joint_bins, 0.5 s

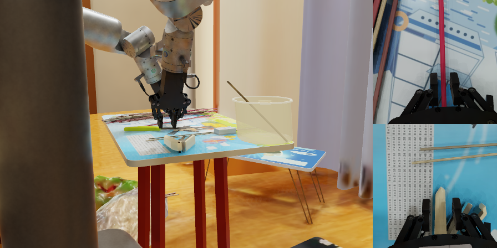R joints 12 19 -58 -91 -17 48 41, 266 45 59, 6 42 -90, 99 -15 0, 25. L joints 4 11 5 -80 -26 44 17, 416 296 20, 49 10 -87, 20 -98 0, 14. Camera -93 -672 205, 49 85 -19, 87 -50 -1

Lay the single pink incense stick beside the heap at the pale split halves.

125 160 136 85 134 140 142 94 127 128 129 133 129 123 127 31
